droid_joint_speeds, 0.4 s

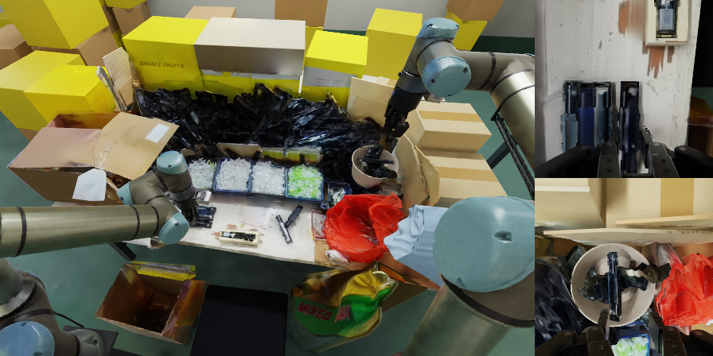R joints 87 -68 63 -86 -90 -92, 658 -373 333, 0 0 -100, -100 0 0, 44. L joints 50 -76 120 -135 -90 -130, 455 268 42, 0 1 -100, -100 0 0, 24. Camera 0 -55 864, 64 7 -77, 10 -99 0

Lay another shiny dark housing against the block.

[0.00, 0.00, 0.00, 0.00, 0.00, 0.00, 0.51, -0.01, -0.02, -0.02, 0.05, 0.00, -0.01, 0.53]
